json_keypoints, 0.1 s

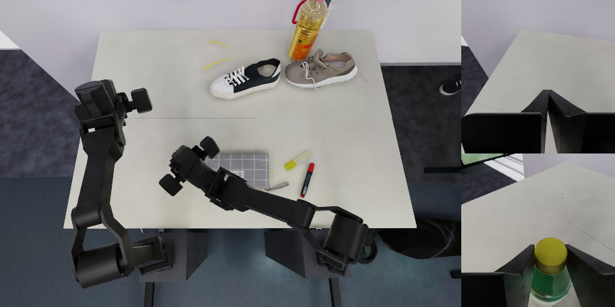R 288 197 150, 61 62 -49, 71 -70 1, 23. L 449 365 213, 80 21 -56, 25 -97 0, 0. Camera 63 54 866, 30 -2 -95, -2 -100 1
{"right": {"points": [214.3, 122.7, 209.3, 272.5, 211.8, 149.8, 303.4, 181.3, 150.1]}, "left": {"points": [352.7, 340.2, 280.2, 451.2, 355.6, 212.7, 446.2, 375.0, 212.7]}}

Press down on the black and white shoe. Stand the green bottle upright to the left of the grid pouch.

{"right": {"points": [214.3, 123.0, 209.1, 280.9, 204.3, 150.3, 295.1, 190.3, 150.4]}, "left": {"points": [352.7, 339.8, 282.1, 451.4, 355.6, 215.0, 446.4, 374.9, 215.1]}}
